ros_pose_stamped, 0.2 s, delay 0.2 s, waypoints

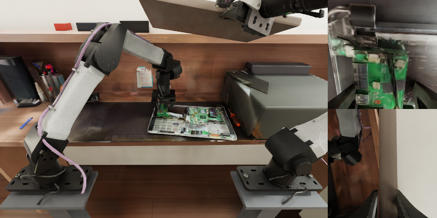R 141 -135 420, 88 44 -18, 29 -18 94, 17. L 369 0 24, 11 -3 -99, -7 -100 2, 56. Camera -249 2 417, 84 0 -54, 0 -100 0
right_pose: {position: {x: 0.1408, y: -0.1355, z: 0.4200}, orientation: {x: 0.494, y: 0.589, z: 0.589, w: 0.251}}
right_gripper: {position: 0.0168}
left_pose: {position: {x: 0.3690, y: 0.0005, z: 0.0239}, orientation: {x: 0.998, y: -0.034, z: 0.053, w: 0.012}}
left_gripper: {position: 0.0563}

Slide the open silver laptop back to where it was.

right_pose: {position: {x: 0.1410, y: -0.1357, z: 0.4194}, orientation: {x: 0.495, y: 0.588, z: 0.587, w: 0.253}}
right_gripper: {position: 0.0000}
left_pose: {position: {x: 0.3632, y: 0.0474, z: 0.0210}, orientation: {x: 0.999, y: -0.036, z: 0.031, w: -0.023}}
left_gripper: {position: 0.0451}
